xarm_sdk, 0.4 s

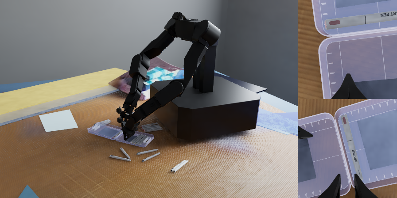R 461 -9 57, 39 25 -89, 50 -86 -2, 19. L 483 96 15, 30 -30 -90, -79 -61 -6, 0. Camera 908 1682 881, -32 -88 -34, -94 35 0
right.set_servo_cartesian([461.2, -9.2, 57.4, -178.4, -27.7, 29.4])
right.set_gripper_position(161)
left.set_servo_cartesian([483.5, 96.3, 15.5, -176.5, -25.2, -53.6])
left.set_gripper_position(0)

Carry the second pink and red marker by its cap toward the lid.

right.set_servo_cartesian([417.7, 24.5, 65.3, -175.1, -20.2, 21.5])
right.set_gripper_position(156)
left.set_servo_cartesian([479.0, 97.7, 11.6, -177.0, -23.8, -53.2])
